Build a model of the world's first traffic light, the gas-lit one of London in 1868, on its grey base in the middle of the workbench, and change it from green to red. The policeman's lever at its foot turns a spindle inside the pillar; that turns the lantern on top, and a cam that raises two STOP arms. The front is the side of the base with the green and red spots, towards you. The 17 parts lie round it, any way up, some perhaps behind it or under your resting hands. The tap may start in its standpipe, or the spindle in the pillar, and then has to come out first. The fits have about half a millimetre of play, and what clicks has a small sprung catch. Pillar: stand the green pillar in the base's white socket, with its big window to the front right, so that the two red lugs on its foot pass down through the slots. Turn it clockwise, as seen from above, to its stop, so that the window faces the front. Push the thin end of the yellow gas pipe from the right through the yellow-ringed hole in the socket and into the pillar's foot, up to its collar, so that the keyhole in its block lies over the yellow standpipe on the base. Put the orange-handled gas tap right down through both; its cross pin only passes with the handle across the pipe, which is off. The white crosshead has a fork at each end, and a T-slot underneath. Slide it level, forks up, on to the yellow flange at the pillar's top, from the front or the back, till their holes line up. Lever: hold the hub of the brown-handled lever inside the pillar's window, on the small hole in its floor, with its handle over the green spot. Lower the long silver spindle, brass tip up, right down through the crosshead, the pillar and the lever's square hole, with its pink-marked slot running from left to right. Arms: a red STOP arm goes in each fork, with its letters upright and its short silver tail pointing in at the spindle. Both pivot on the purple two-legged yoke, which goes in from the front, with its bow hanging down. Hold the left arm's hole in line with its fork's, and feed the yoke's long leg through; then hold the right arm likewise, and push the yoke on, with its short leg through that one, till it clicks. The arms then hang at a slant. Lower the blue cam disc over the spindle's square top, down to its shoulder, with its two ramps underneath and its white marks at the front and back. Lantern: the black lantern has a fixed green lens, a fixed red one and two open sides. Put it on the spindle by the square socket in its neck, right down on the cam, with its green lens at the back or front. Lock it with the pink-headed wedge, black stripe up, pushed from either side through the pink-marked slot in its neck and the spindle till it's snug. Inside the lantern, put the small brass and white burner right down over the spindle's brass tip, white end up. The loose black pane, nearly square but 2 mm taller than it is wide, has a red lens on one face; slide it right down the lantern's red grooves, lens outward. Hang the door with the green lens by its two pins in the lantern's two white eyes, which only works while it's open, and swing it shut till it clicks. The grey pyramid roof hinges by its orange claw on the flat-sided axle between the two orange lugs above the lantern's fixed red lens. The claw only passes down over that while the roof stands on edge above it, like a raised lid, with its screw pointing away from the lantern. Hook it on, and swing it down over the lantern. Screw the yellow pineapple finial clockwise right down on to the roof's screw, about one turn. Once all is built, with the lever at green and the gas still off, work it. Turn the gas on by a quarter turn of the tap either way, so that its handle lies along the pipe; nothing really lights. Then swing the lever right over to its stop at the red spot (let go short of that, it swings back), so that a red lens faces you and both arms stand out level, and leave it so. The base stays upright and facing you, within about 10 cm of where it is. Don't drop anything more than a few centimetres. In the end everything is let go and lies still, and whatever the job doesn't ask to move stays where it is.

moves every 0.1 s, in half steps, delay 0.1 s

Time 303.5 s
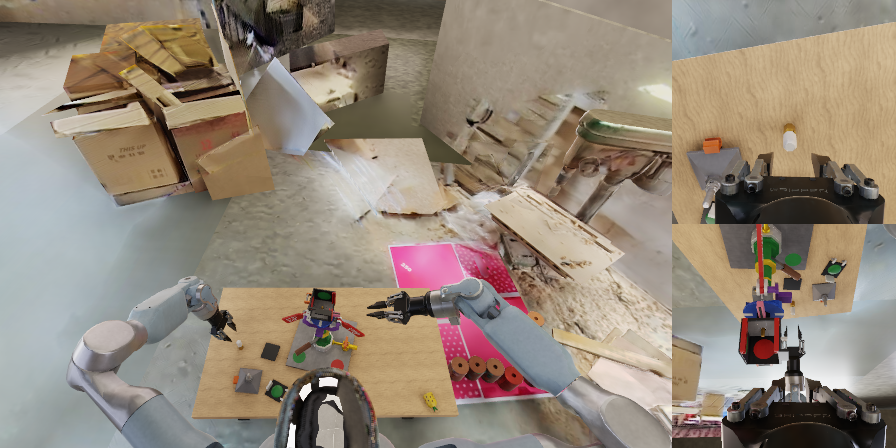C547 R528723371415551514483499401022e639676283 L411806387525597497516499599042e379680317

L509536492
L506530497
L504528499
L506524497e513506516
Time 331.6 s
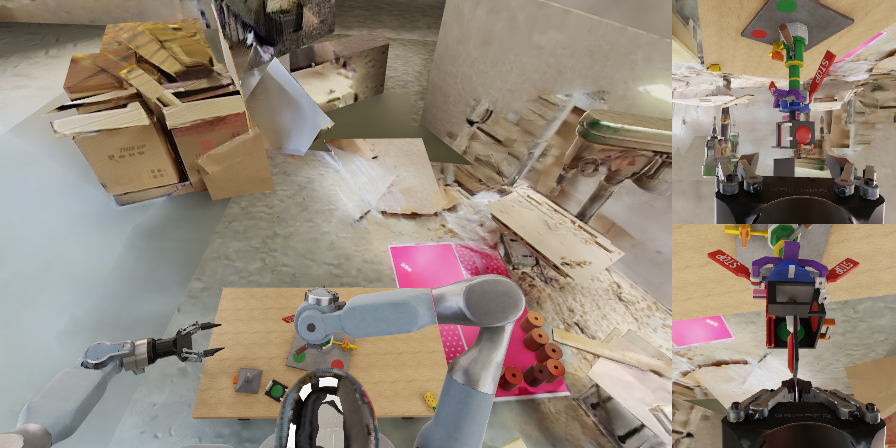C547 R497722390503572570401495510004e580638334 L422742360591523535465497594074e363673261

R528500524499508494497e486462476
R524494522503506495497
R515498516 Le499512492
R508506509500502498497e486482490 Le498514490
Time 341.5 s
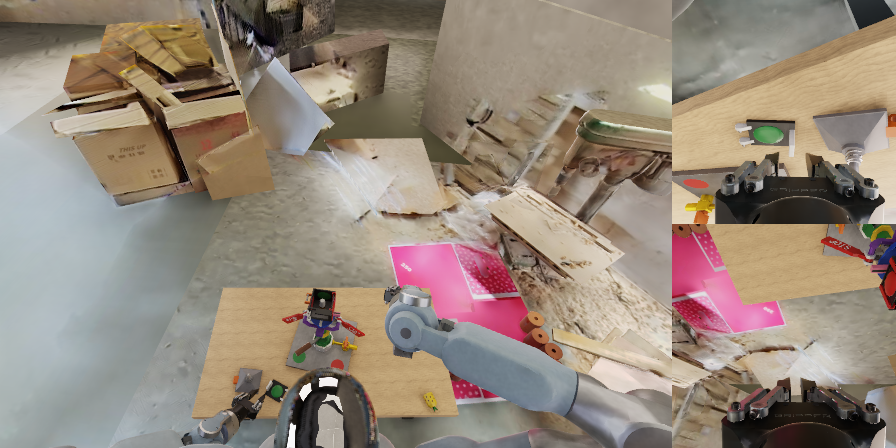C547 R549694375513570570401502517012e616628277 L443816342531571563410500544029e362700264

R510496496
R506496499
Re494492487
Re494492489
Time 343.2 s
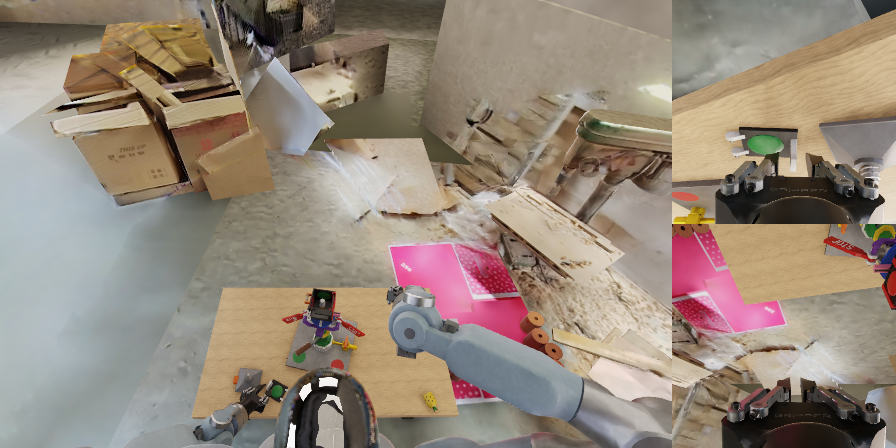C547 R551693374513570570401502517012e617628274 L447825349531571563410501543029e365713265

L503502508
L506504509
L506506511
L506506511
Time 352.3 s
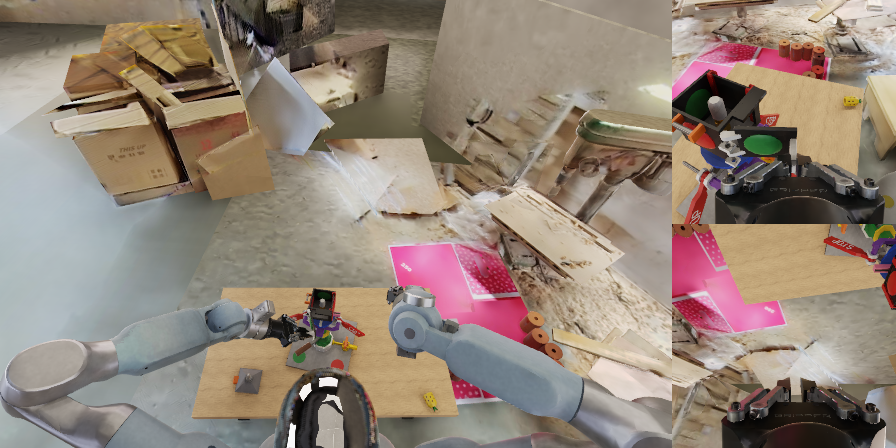C547 R551693374513570570401502517012e617628274 L488750364567571520529499404007e377652298

L498512498
L498514500
L498516500
L498512500
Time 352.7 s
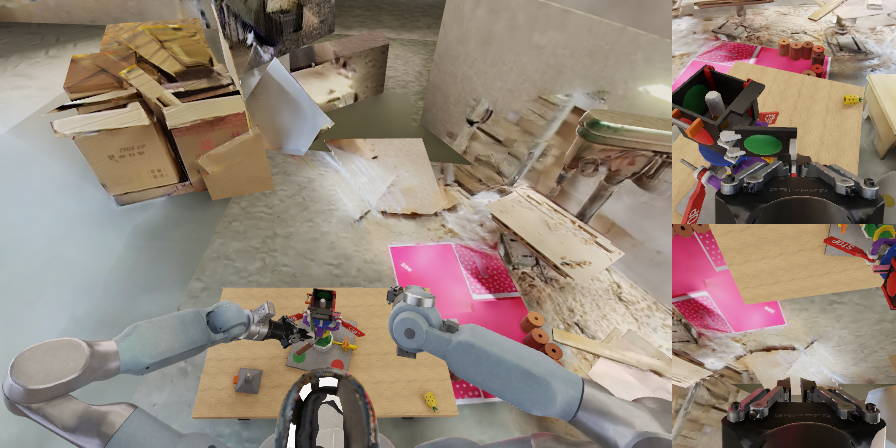C547 R551693374513570570401502517012e617628274 L488752364567571520529499404007e377653299

L498506498
hold
hold
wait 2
L509502503500484500495
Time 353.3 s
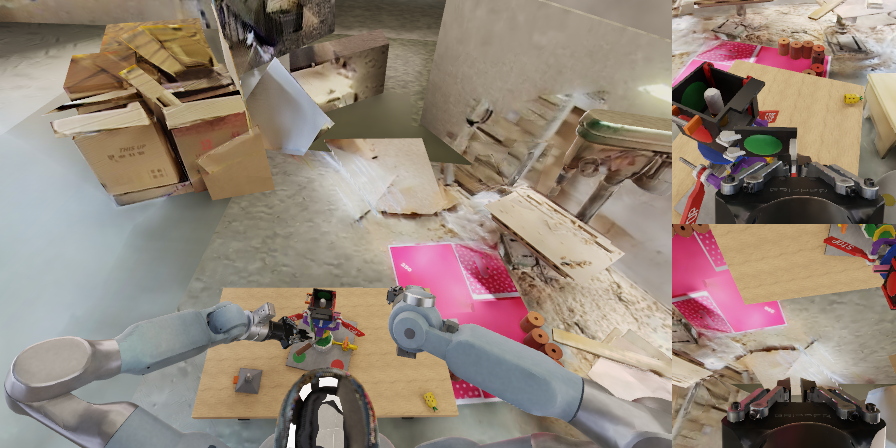C547 R551693374513570570401502517012e617628274 L488753364567571520529499404007e377653299

L519500507500468502495
L528500495498466500495
L530498495500466500495
L528500499500466500495
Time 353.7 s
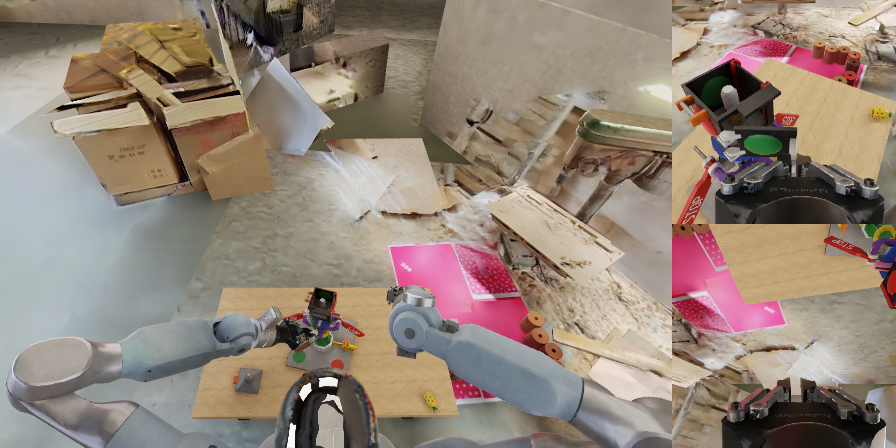C547 R551693374513570570401502517012e617628274 L491753367560572535551500414007e378653301

L530500499500468500495
L529500501500468500495
L529500503500468500495
L527500506500466500495e550500567
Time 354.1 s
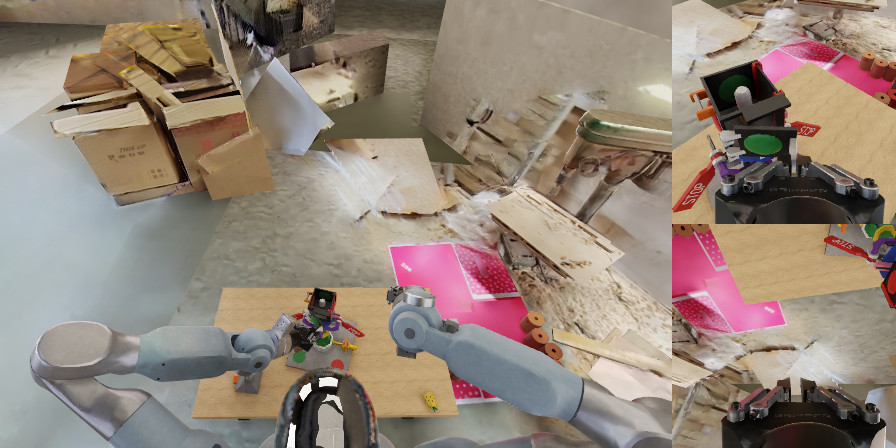C547 R551693374513570570401502517012e617628274 L495753369548572551573500431007e385651310

L526500508500466500495e556504570
L524500510500466498495
L523500514500466500495
L521498517500466500495
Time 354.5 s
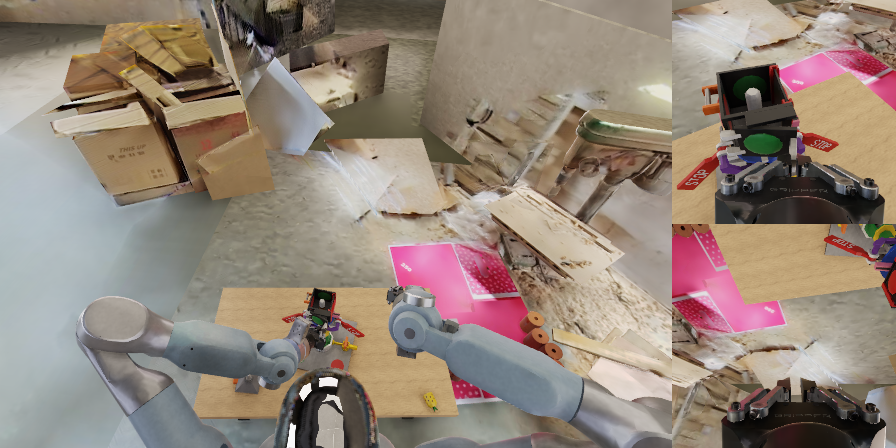C547 R551693374513570570401502517012e617628274 L498753372532572562589500454007e397651324

L519498519500468500495
L516498512500482498495
L512498510502486498495
L506498513500482500495
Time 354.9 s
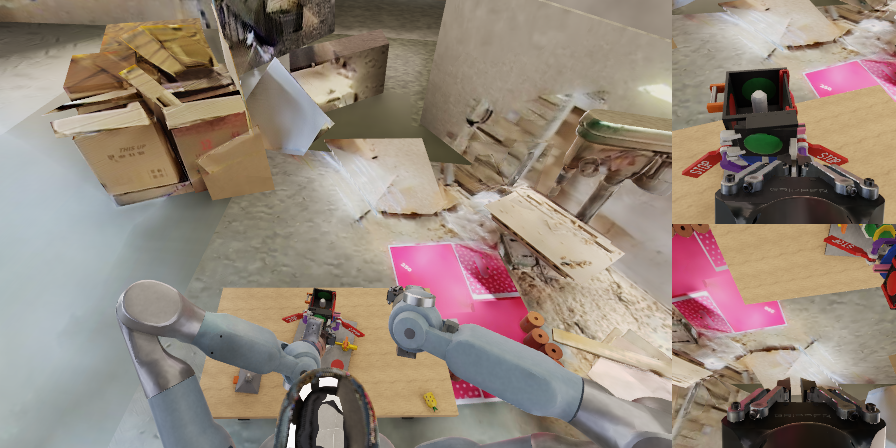C547 R551693374513570570401502517012e617628274 L500753375520572567596500472007e409651333

L510498512500482500495
L509498515502482498495
L508498511500486500495
L508498511500486500495
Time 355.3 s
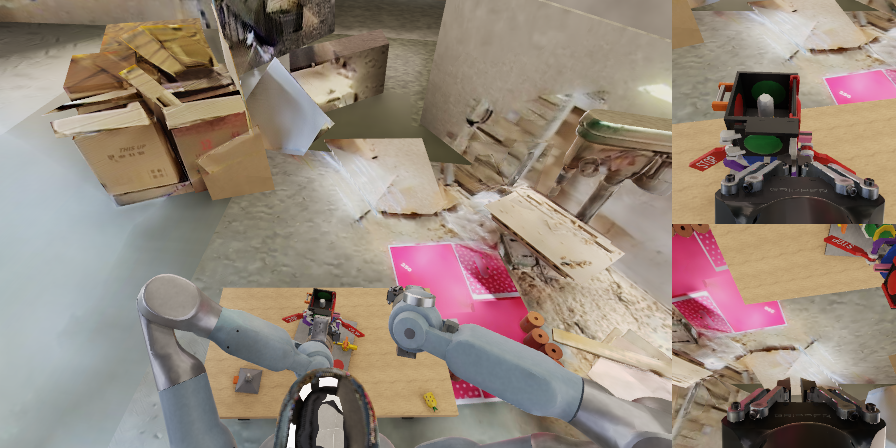C547 R551693374513570570401502517012e617628274 L501753378510572569599500485007e417652338

L508498511502484498495e528518520
L508498509500488498495e519518517
L507500505
L503498504
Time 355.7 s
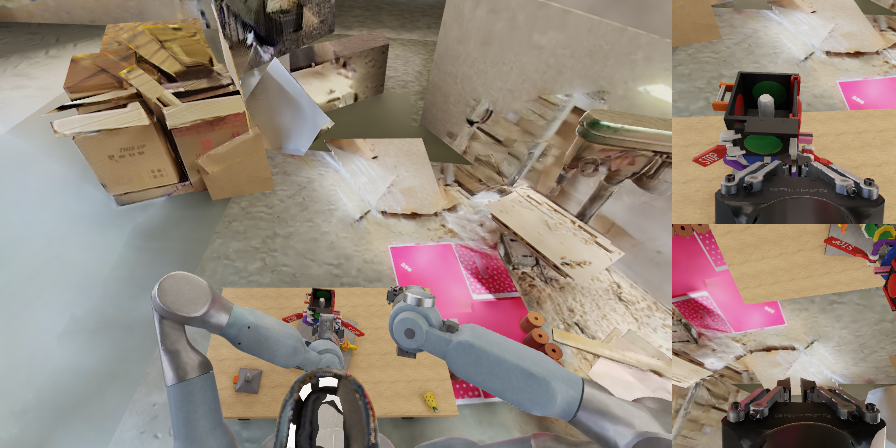C547 R551693374513570570401502517012e617628274 L502753379505572570600500493007e421654340

hold
hold
L502500502500500500514
L502500502500498500511
L502500502500500500508
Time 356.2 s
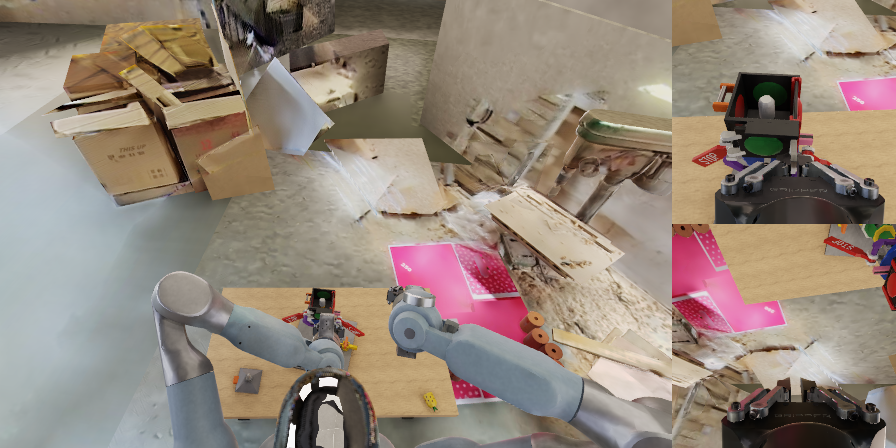C547 R551693374513570570401502517012e617628274 L502753379504572570600500494012e421654341

hold
hold
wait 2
L499482482
L498464464
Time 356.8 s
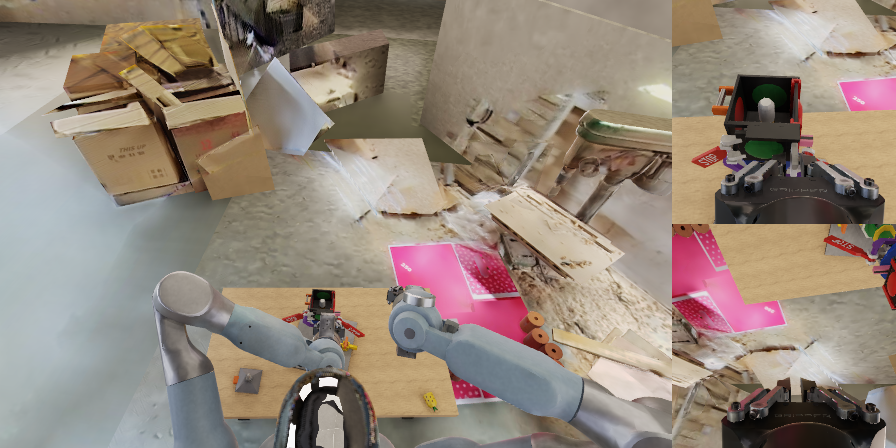C547 R551693374513570570401502517012e617628274 L502752379504572569600500494016e421653340

L493448461499506504517
L486440466497514509517
L476440480496522513512
L469446487494528515500
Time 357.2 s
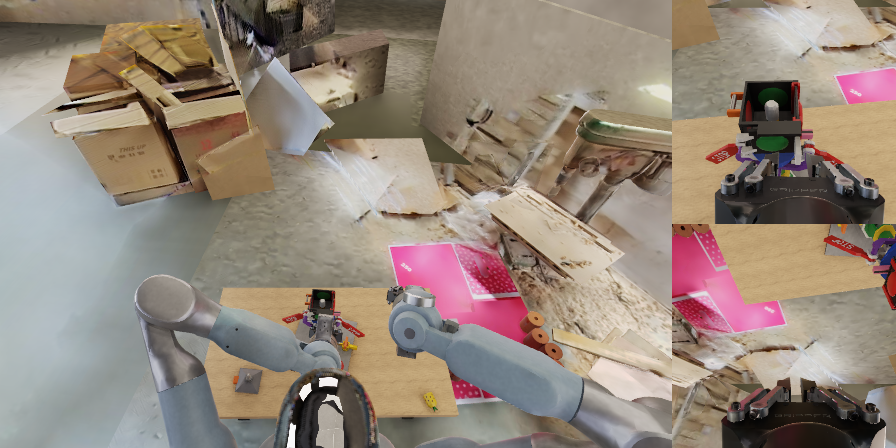C547 R551693374513570570401502517012e617628274 L499743372505574567599505487031e415648335

L466468489493530517500
L466486489493530517500
L464504488493528517500
L462514490493528519500
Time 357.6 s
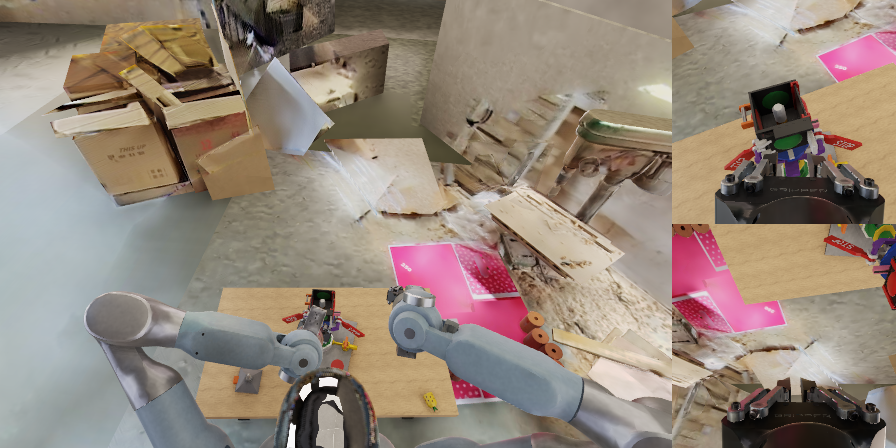C547 R551693374513570570401502517012e617628274 L493738370510578561592516464033e401646324

L462522488491530520500
L462526488491528518500
L462528488491528518500
L463530486491528520500
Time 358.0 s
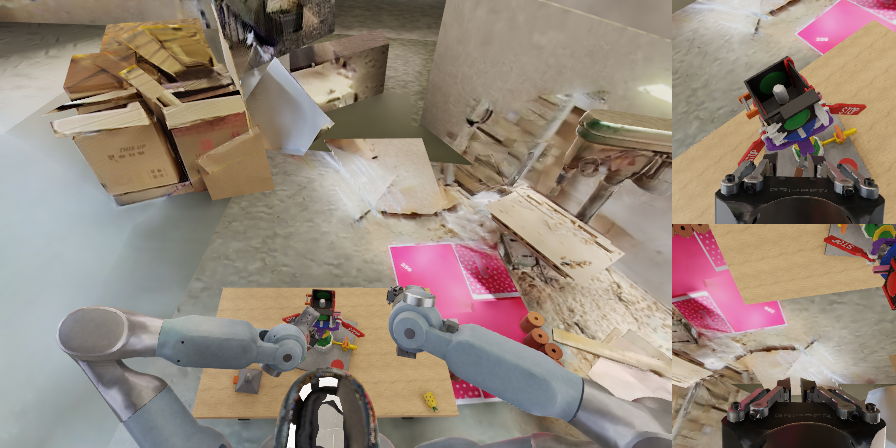C547 R551693374513570570401502517012e617628274 L485742367512583554579526444033e392648318

L464532488491528520500e484492474
L464532488489528520500e500460465
L458528491491528520500
L456528493493528519500
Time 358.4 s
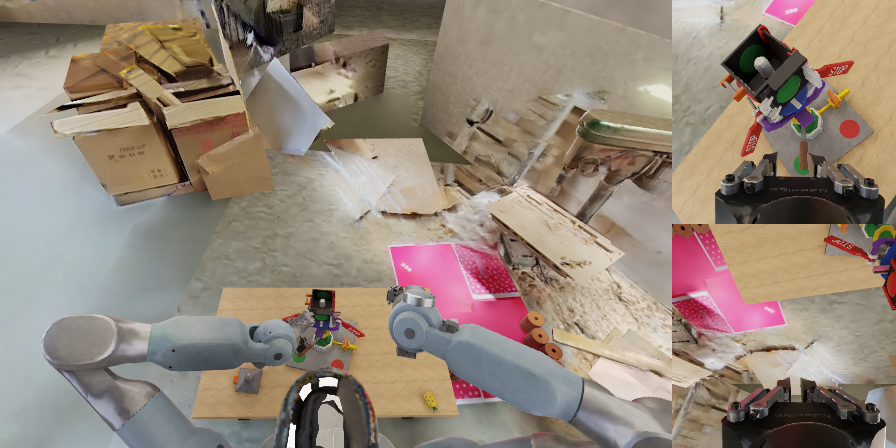C547 R551693374513570570401502517012e617628274 L479749364511588545560530426033e390645312

L452528492491528522500e555412463
L454528491491528522500e553430475
L455526495493526521500
L458528493491526520500
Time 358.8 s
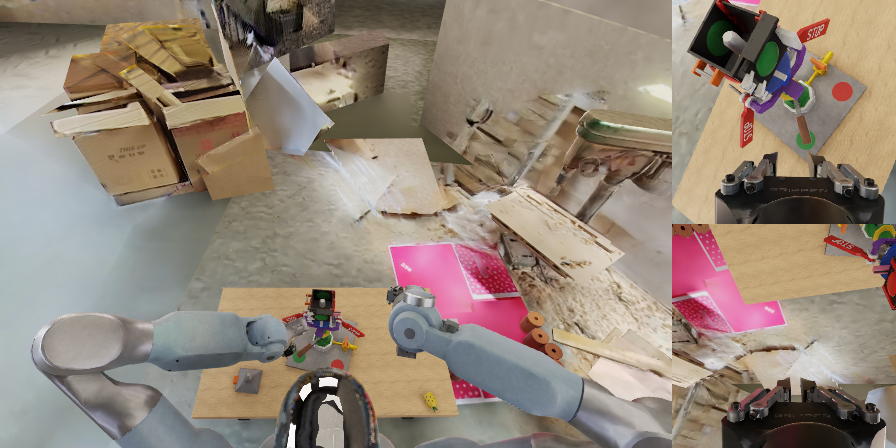C547 R551693374513570570401502517012e617628274 L471755362508592538537533413033e399630306

L460530490491528520500e538468498
L458528493491528520500e549464500
L458528491491528522500
L460528492493528519500
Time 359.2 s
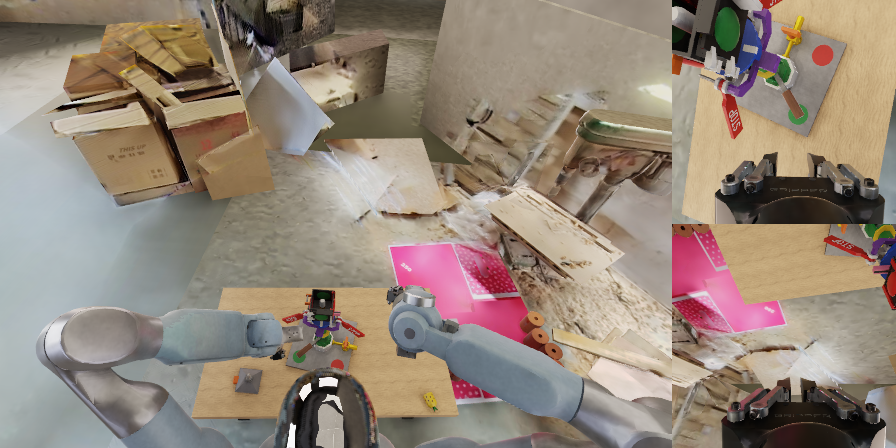C547 R551693374513570570401502517012e617628274 L463761360501595531512530405033e406625306

L464530490491528518500e564468510
L462532488489528520500e583464512
L456528493491530522500
L460528490491528520500
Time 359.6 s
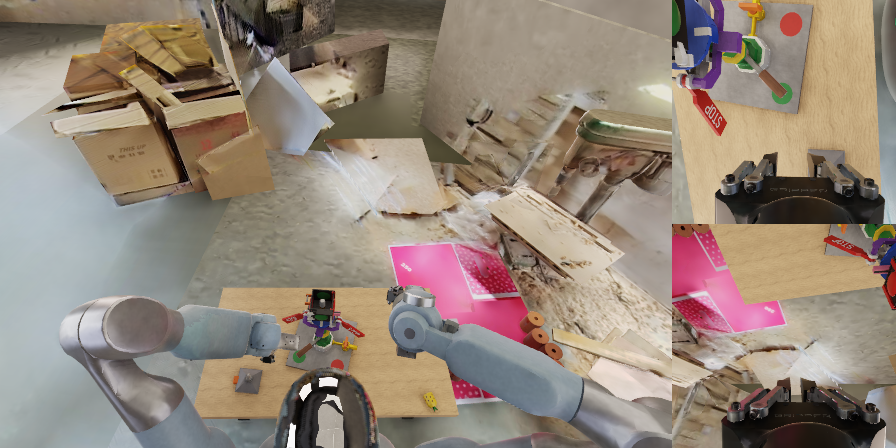C547 R551693374513570570401502517012e617628274 L456767358494597525486524404033e418620309

L459532487491528520500e551496524
L462532488491530520500e547500527
L459534487491530520500
L464538488491528520500
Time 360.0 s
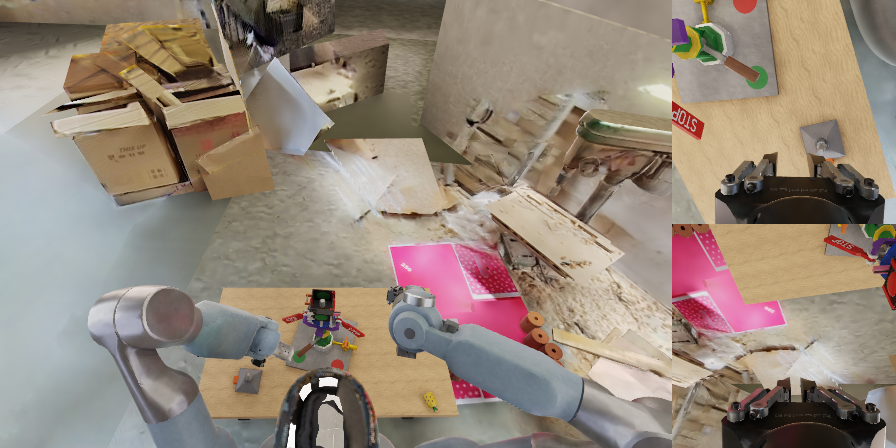C547 R551693374513570570401502517012e617628274 L448773356486596522462515409033e426620314

L461546484489528520500
L463552486489530520500e507540552
L465560486491526518500e492556560
L475566486492522513500
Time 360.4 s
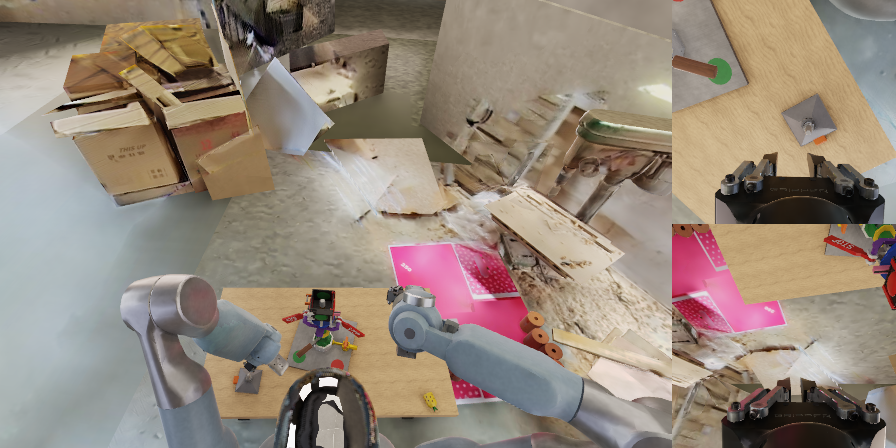C547 R551693374513570570401502517012e617628274 L440782354476595520442503419033e432625322

L478558489492518512500
L481548493493512509500e495550541
L487540496497510507500e481546534
L493536493497508505500
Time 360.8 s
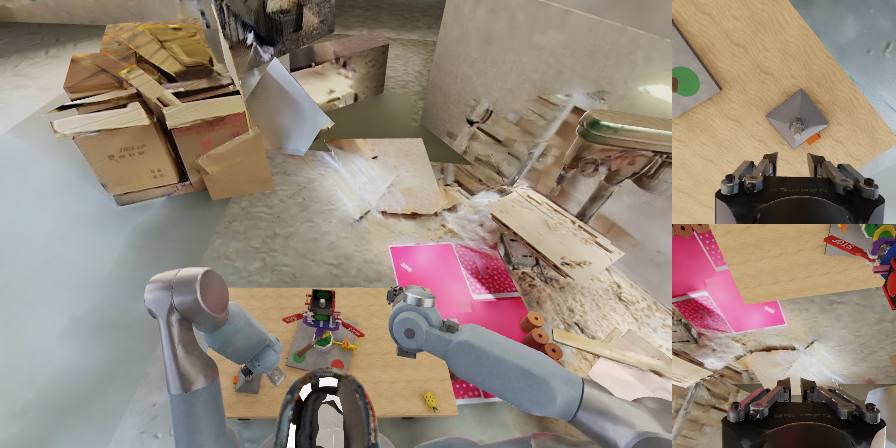C547 R551693374513570570401502517012e617628274 L435793353471594520432494427033e433635332

L495530495497506505500
L494522499499504504500e490526516
L494518499500504502500e484524511
L500516498498504500500
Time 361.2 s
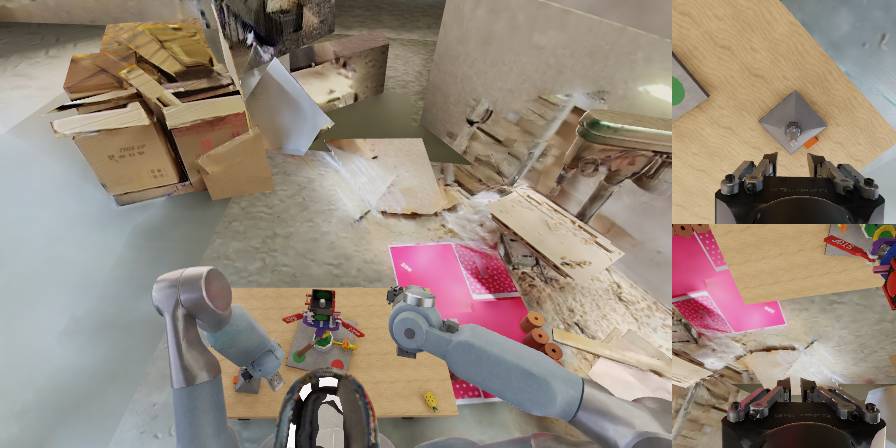C547 R551693374513570570401502517012e617628274 L434798352469593520429491430033e432641336

L500512498
L496512499
L494512499498504502500e489518508
L494512501e487518508
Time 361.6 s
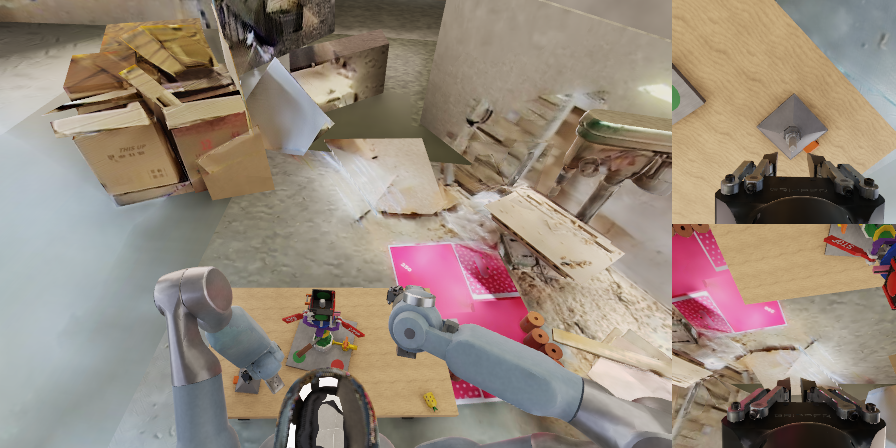C547 R551693374513570570401502517012e617628274 L433801352469593519428490431033e431644338

L500508498
hold
hold
hold
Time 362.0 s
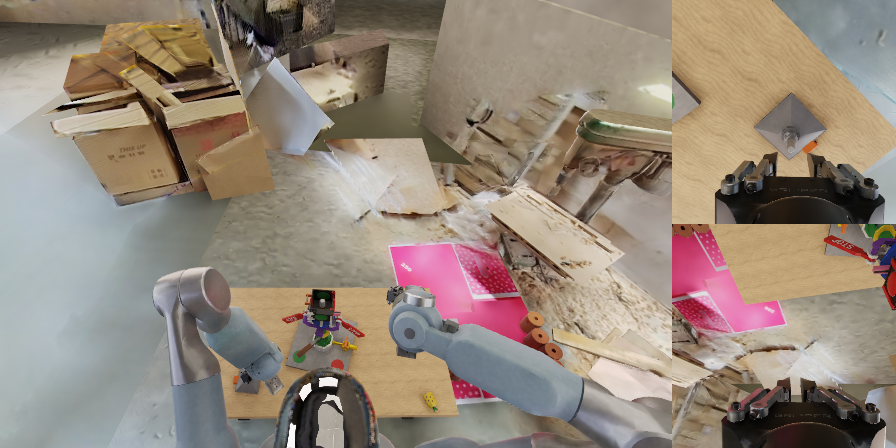C547 R551693374513570570401502517012e617628274 L433802351468593519427489432033e430646339

hold
L493522505
L487540508
L485534505
L487528504
L487526506e484530511
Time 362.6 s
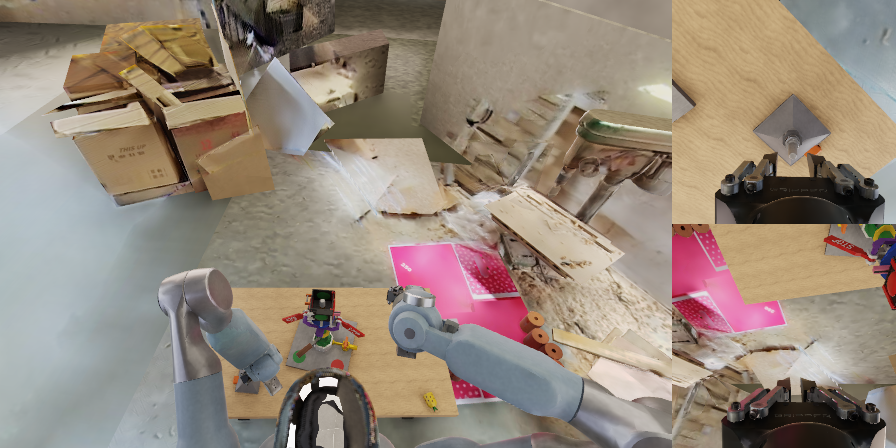C547 R551693374513570570401502517012e617628274 L431808353469593519427489432033e429651342

L488522504e483526507
L492518501
L494516503
L494514503
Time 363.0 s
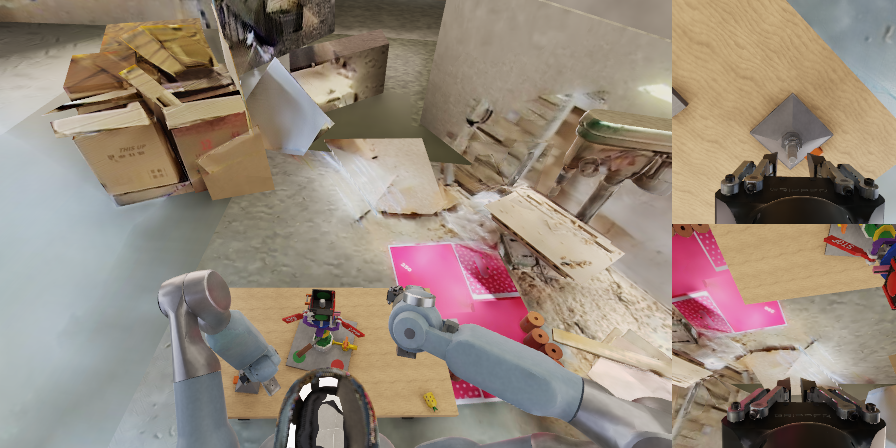C547 R551693374513570570401502517012e617628274 L430812353468593519427489432033e427655343

L494508503
L494508503
L494510503
L494512501
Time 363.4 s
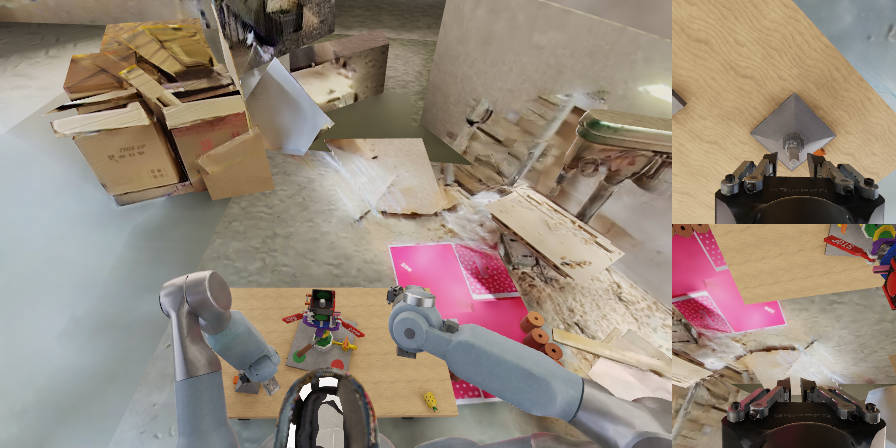C547 R551693374513570570401502517012e617628274 L429814354468593519427489432033e427657344

L494512501
L494508501
L496504499502500500468
L498500498502500500468
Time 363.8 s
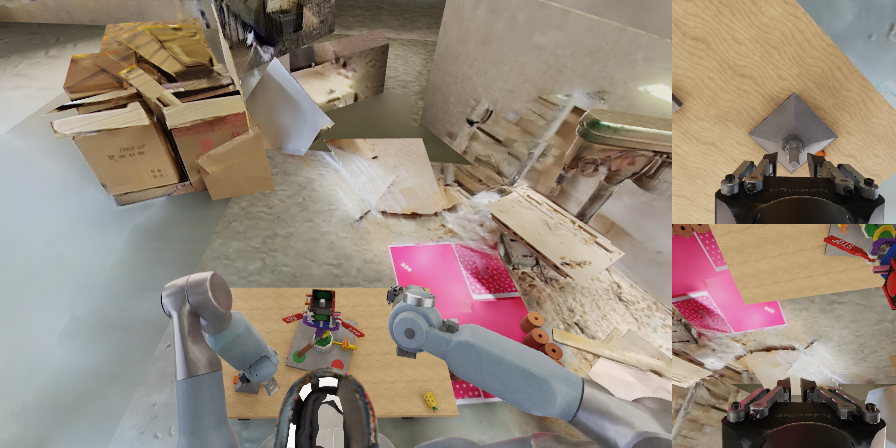C547 R551693374513570570401502517012e617628274 L428816355468593520427490432027e427659344

L497500494498500500479
L499500496498500500491
L499500496498500500491
L499500496500500500491
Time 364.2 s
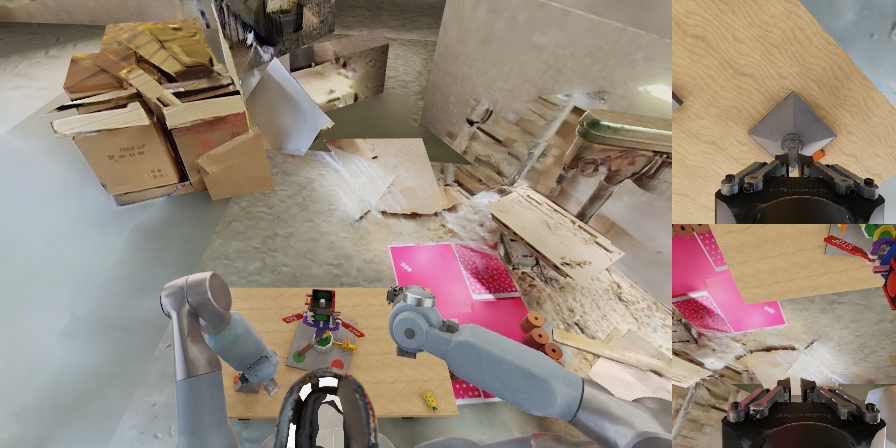C547 R551693374513570570401502517012e617628274 L428816355469593520427490432011e426659344

hold
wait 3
L500476498
L500450500
L511420514500500486490
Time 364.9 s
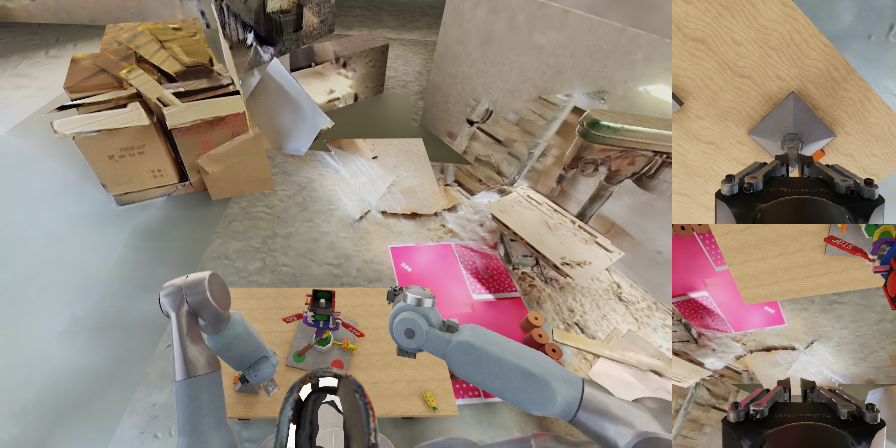C547 R551693374513570570401502517012e617628274 L428813354469593520427490432011e425656342

L520406525500500474490
L522398537501500467490
L527398538500500464490e404424386
L525394542502498463490e401446383
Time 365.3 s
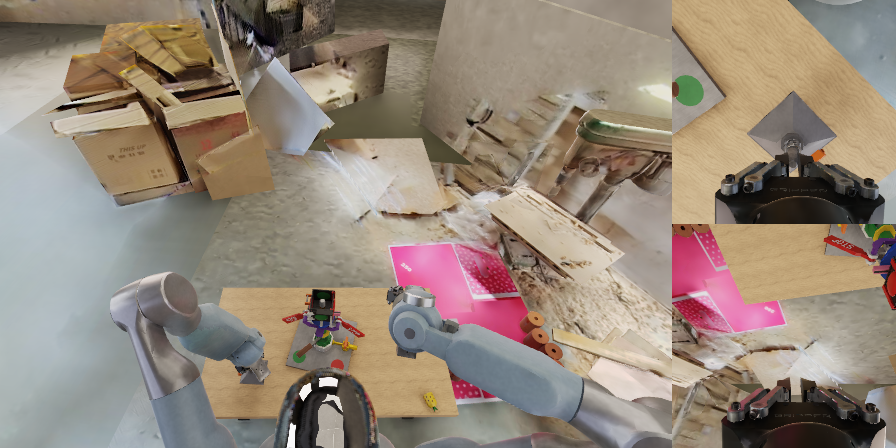C547 R551693374513570570401502517012e617628274 L434796358488598517426503433011e414639327

L530394544502498463490
L528394546502500463490
L524396547502500463490
L522396547502498463490e432512418
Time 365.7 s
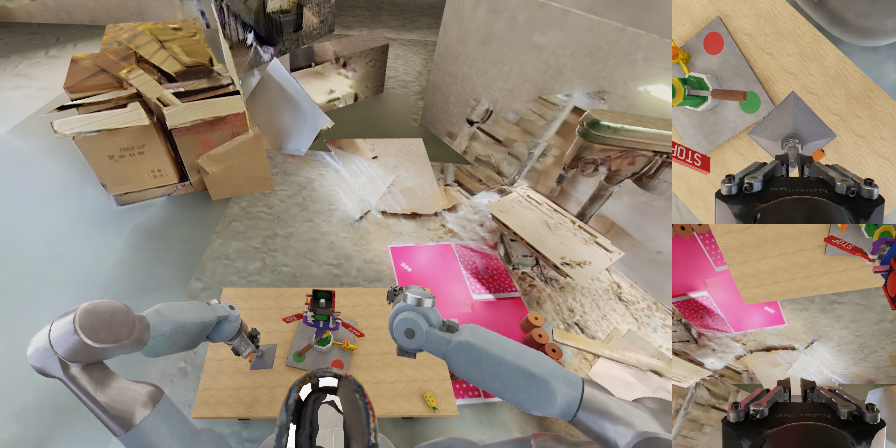C547 R551693374513570570401502517012e617628274 L441775363516597515429522433011e397632306

L524396547502498463490e436524430
L530394546502498461490
L528392546502500463490
L526394546502500463490
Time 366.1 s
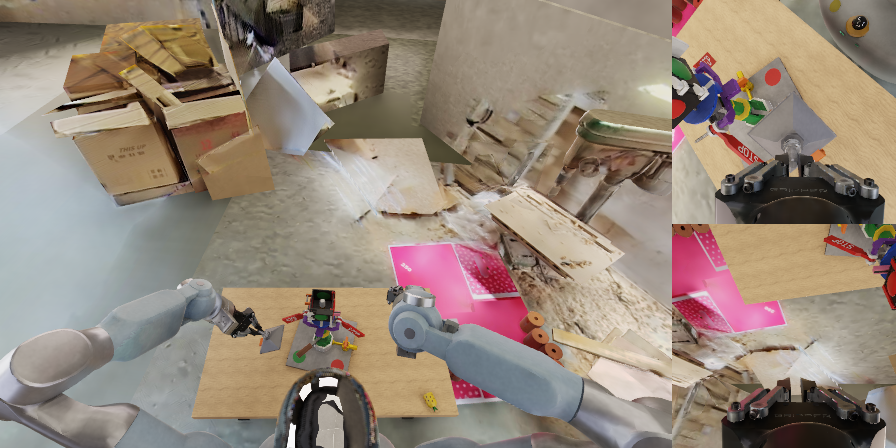C547 R551693374513570570401502517012e617628274 L448755370543589514439540432011e386635293

L526394546502498463490e454548477
L526398544502498463490e451560484
L530398544502500461490
L529414540500500462490
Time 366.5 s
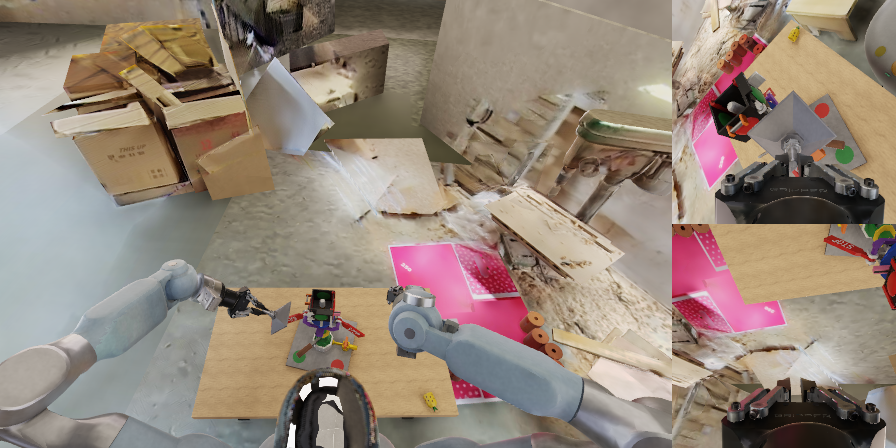C547 R551693374513570570401502517012e617628274 L455734377566574513452555431011e378644289

L525428540500500464490e470560515
L524452536500500464490e467576522
L529460540499500460490
L531484537498500462490
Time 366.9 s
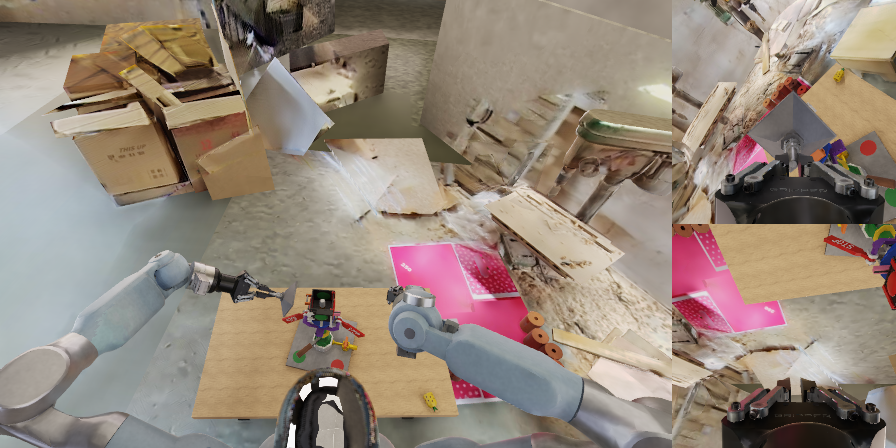C547 R551693374513570570401502517012e617628274 L461721384584553512469565431011e373655293

L527502538500498462490
L525512530498500464490e469646523
L521514527499500470490
L516510524500498476490
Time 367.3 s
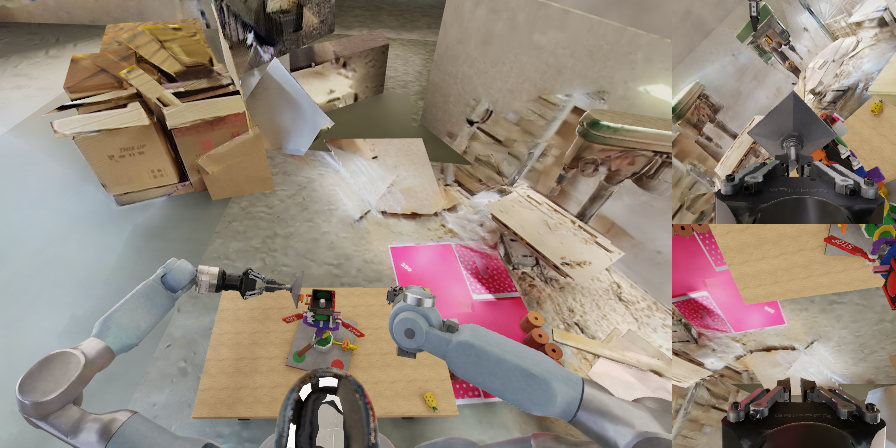C547 R551693374513570570401502517012e617628274 L467722390595530511486570430011e369676299

L509506515499500484490
L503508508499500492490
L501508508
L503510504
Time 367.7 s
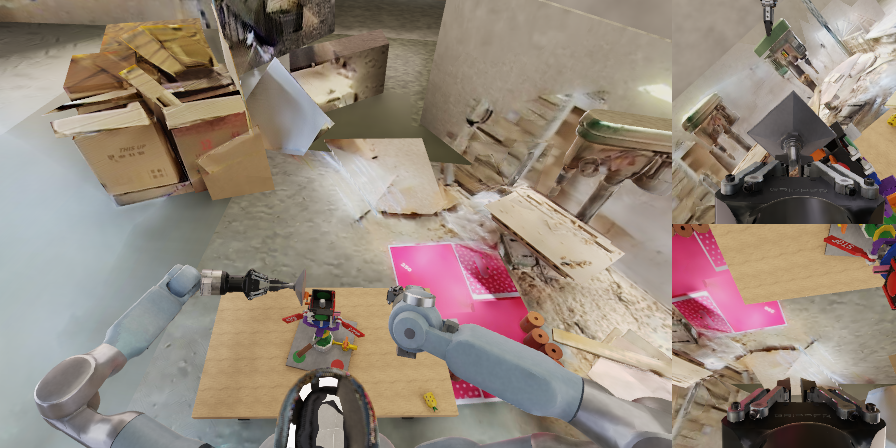C547 R551693374513570570401502517012e617628274 L469724393597521511493570429011e369689301

L503508504502500498490e500528502
L503506504e502528502
L501508504501500496490
L501508504
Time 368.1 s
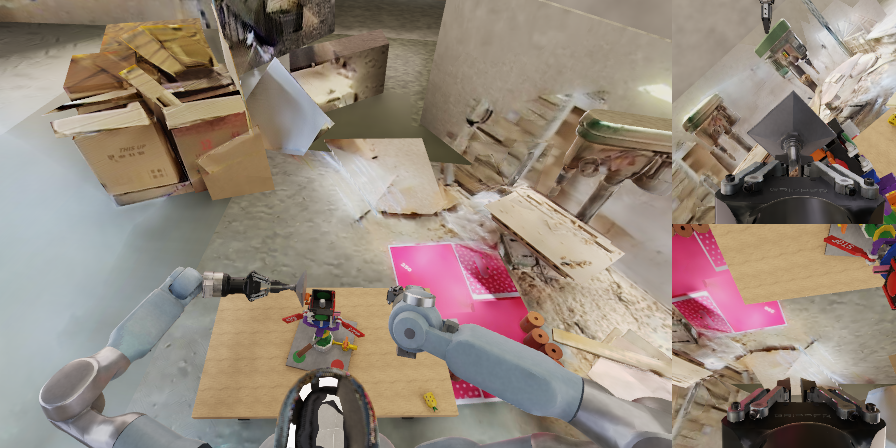C547 R551693374513570570401502517012e617628274 L469726393597520511494570429011e369693301

L503504504
L502498502
L502496502
L500496502
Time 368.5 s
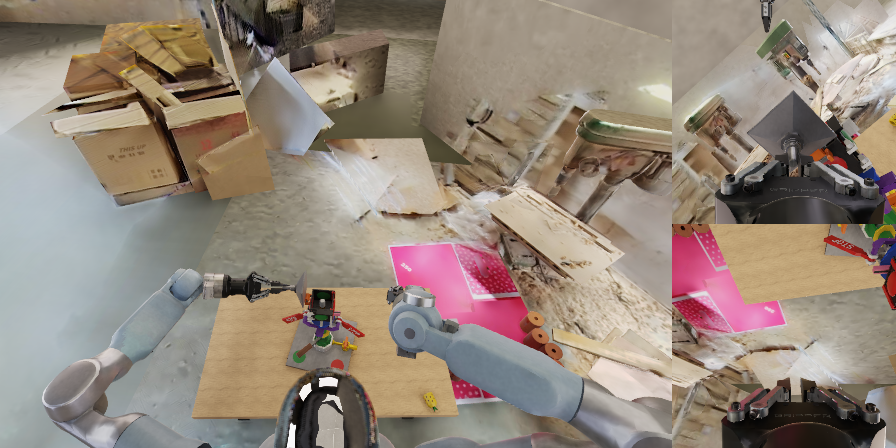C547 R551693374513570570401502517012e617628274 L469728393597519511494570429011e369695301

L500494502
L502494502
L502496502
L502496502
L502496502
L502494502
L502494502
L500496502
L500496502
L500496502
L500496500
L500496500
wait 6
L500500502
hold
L500502502
L500506502
L500508502
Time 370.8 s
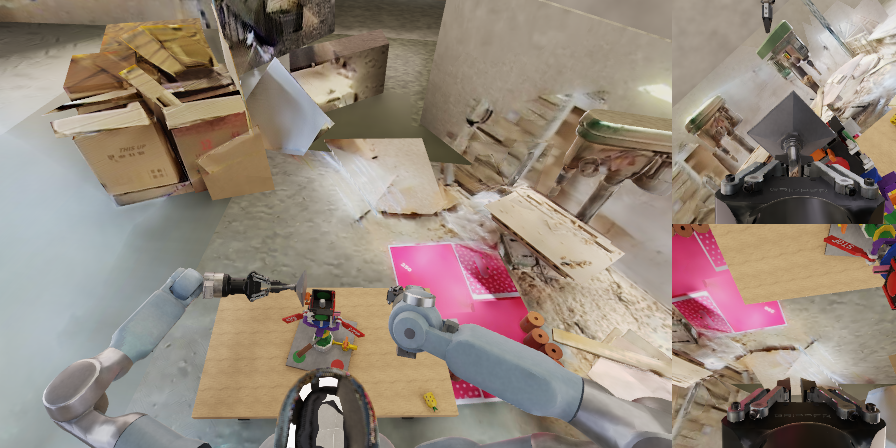C547 R551693374513570570401502517012e617628274 L469727394598519512495571430011e369695301

L500510500
L500512500
L500514500
L500514500
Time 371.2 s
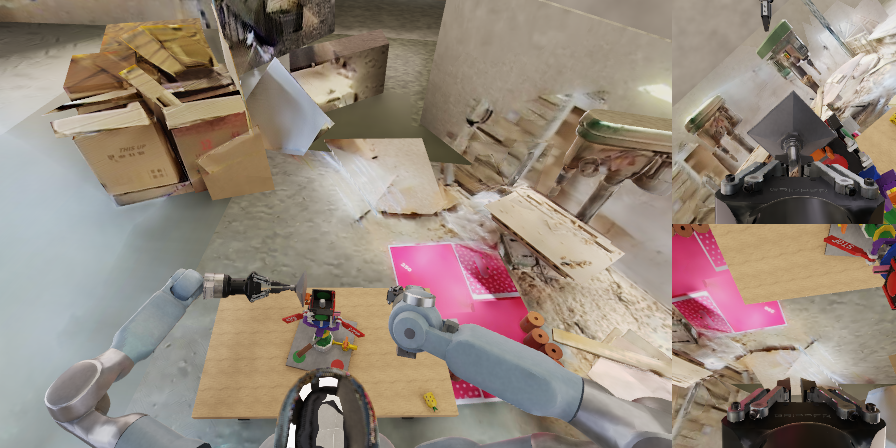C547 R551693374513570570401502517012e617628274 L469729394598519512495571430011e369697301

L500514500
L502514500
L502510500
L500504500
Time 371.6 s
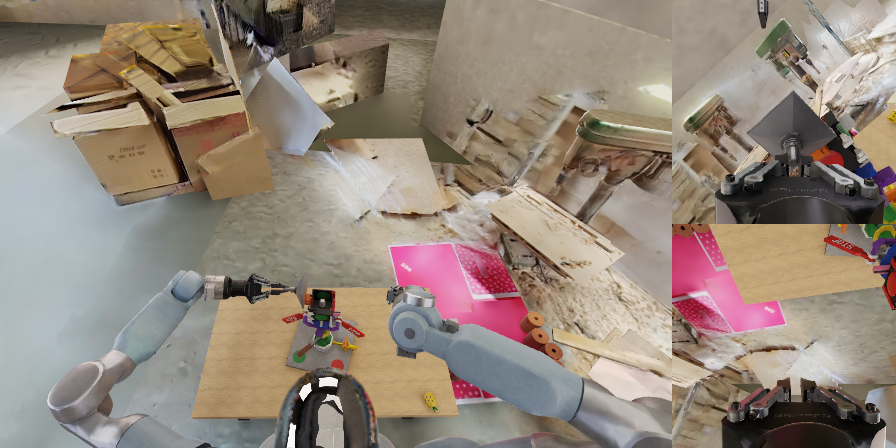C547 R551693374513570570401502517012e617628274 L469731394598519511494571430011e370699301

hold
hold
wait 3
L500504500
hold
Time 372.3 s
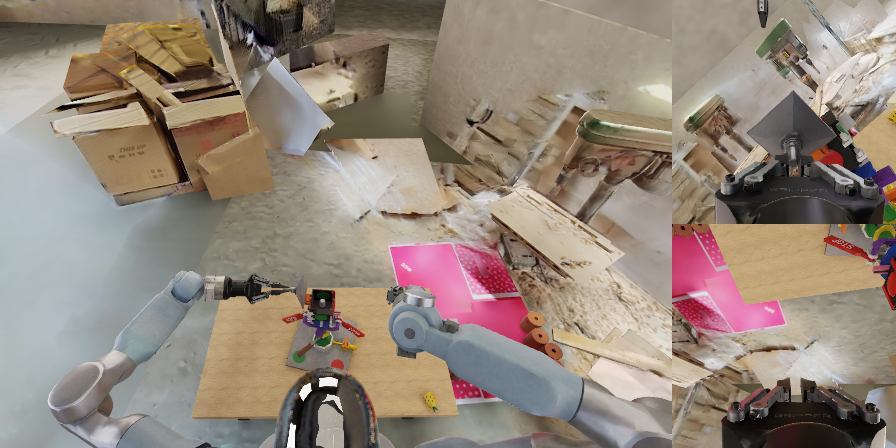C547 R551693374513570570401502517012e617628274 L469731394598519511495571430011e370699301

L506496499500500514490
L512490498501500528490
L517486495502502534490
L519486495504502536490
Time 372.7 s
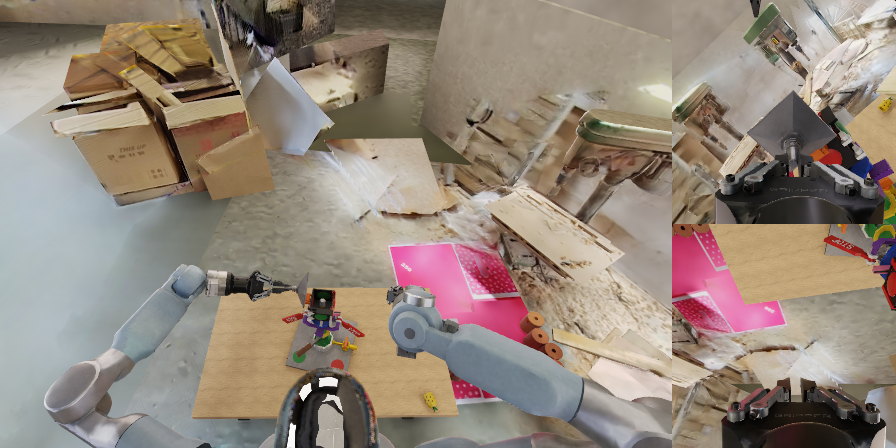C547 R551693374513570570401502517012e617628274 L471730394594531512486570430011e370697301

L521486494504502538490
L521488494502502538490
L523488494502502536490
L523490494504502536490
